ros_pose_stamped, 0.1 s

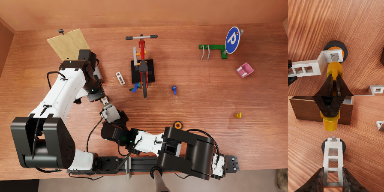R 240 196 59, 77 48 -42, 52 -85 0, 22. L 300 238 97, 0 -1 -100, 93 38 0, 6. Camera 60 23 786, 32 2 -95, -1 -100 -2
right_pose: {position: {x: 0.2404, y: 0.1956, z: 0.0592}, orientation: {x: -0.812, y: -0.230, z: -0.517, w: 0.146}}
right_gripper: {position: 0.0219}
left_pose: {position: {x: 0.3001, y: 0.2375, z: 0.0969}, orientation: {x: 0.558, y: 0.830, z: -0.002, w: 0.003}}
left_gripper: {position: 0.0057}

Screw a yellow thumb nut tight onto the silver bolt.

right_pose: {position: {x: 0.2404, y: 0.1955, z: 0.0592}, orientation: {x: -0.812, y: -0.230, z: -0.517, w: 0.146}}
right_gripper: {position: 0.0158}
left_pose: {position: {x: 0.3000, y: 0.2319, z: 0.0950}, orientation: {x: 0.556, y: 0.831, z: -0.003, w: 0.002}}
left_gripper: {position: 0.0007}
